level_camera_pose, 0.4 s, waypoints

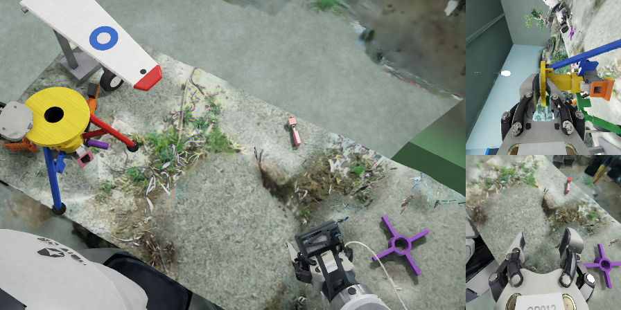R 141 815 130, -31 57 76, 93 0 38, 72. L -321 622 271, 98 4 -21, -6 99 -10, 9. Camera 956, 0 94 34, 100 0 0
R535704283469557576593500538072 L420655318598504479494599490009

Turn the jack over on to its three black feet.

R535704283469557576593500538073 L443679312593489464505599485000
